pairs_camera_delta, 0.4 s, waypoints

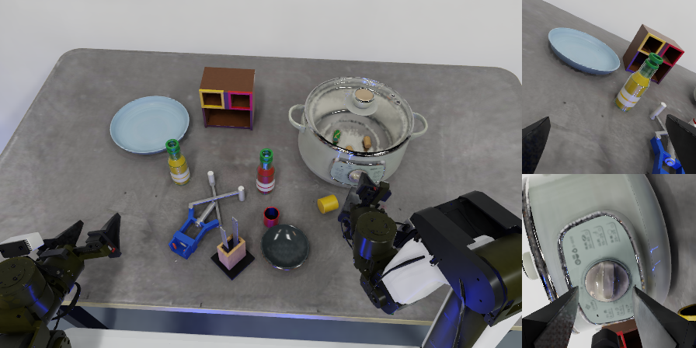R 201 20 771, 7 -70 71, -29 67 68, 42. L -298 89 680, 20 -63 75, 90 -19 -40, 88. Camera 726, 1 -58 -81

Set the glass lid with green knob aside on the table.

R: position x=-7 y=-8 z=-37 rotation rx=-5.4 ry=+6.3 rz=-12.1 grip=+25 | L: position x=+0 y=+0 z=+0
